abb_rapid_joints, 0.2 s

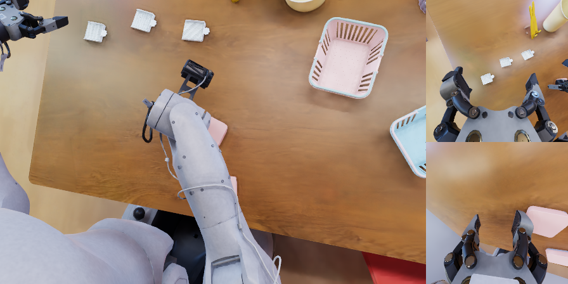R joints -66 -83 46 -87 -50 49 72, 328 41 31, 6 34 -94, -12 -93 -35, 70. L joints 84 -85 -117 -117 60 -34 -70, 452 344 238, 77 -23 -59, -26 -97 3, 121. Camera 323 -276 854, -4 26 -97, 35 -90 -26
T_ROB_R: MoveAbsJ [-66.1,-83.3,46.1,-87.5,-50.2,49.5,72.4], vmax, fine, tool0;
T_ROB_R: g_MoveTo 70.3;
T_ROB_L: MoveAbsJ [83.7,-85.2,-117.4,-116.5,60.4,-33.9,-69.8], vmax, fine, tool0;
T_ROB_L: g_MoveTo 120.6;

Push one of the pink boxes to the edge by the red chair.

T_ROB_R: MoveAbsJ [-67.8,-80.9,47.6,-88.8,-49.2,47.9,72.2], vmax, fine, tool0;
T_ROB_R: g_MoveTo 69.5;
